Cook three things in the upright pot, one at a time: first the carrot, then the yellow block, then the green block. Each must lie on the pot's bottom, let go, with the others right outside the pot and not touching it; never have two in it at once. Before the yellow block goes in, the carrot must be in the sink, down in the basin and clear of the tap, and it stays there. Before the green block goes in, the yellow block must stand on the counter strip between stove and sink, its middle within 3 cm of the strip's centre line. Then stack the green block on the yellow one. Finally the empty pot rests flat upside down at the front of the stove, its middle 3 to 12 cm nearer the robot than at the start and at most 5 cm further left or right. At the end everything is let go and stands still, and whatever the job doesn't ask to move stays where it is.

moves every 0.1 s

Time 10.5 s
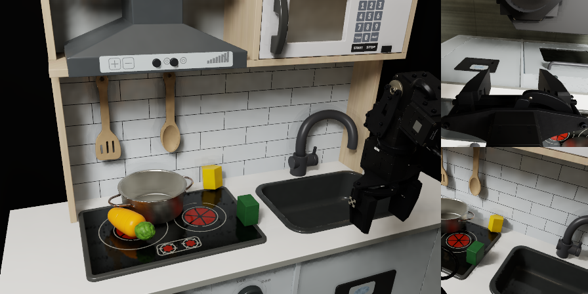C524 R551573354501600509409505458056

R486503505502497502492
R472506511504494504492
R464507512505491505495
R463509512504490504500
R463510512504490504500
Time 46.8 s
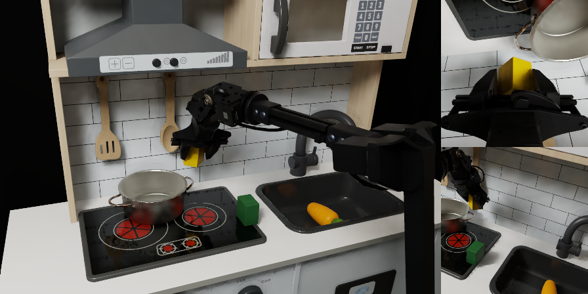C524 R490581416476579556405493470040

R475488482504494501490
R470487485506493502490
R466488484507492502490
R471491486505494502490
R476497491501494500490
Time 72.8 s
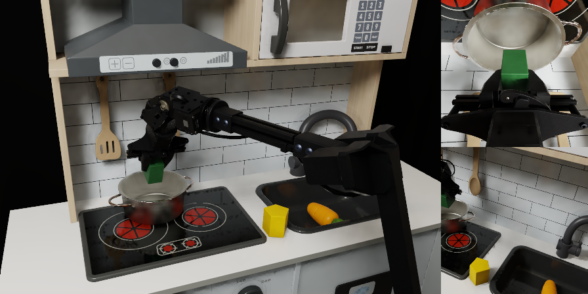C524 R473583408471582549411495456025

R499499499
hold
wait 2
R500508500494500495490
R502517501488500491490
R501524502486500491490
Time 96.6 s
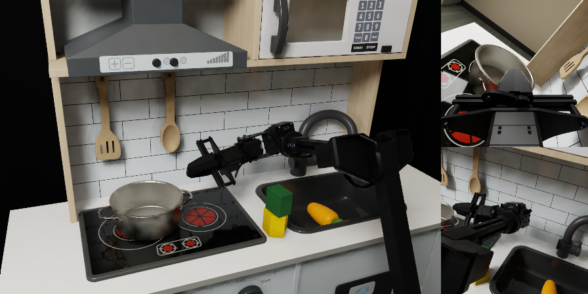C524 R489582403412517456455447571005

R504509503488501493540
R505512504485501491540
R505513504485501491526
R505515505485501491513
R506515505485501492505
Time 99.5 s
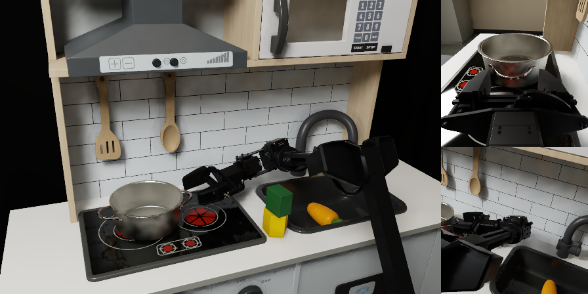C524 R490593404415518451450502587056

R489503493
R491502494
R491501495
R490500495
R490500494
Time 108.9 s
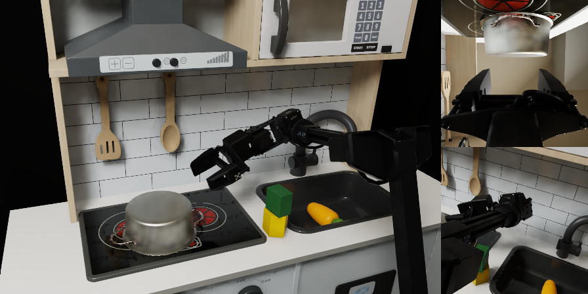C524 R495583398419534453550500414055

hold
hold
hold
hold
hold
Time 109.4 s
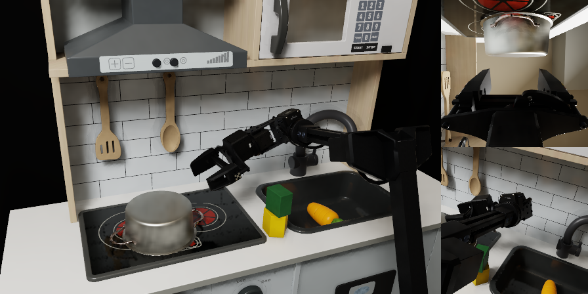C524 R495583398419534453550500414055

done
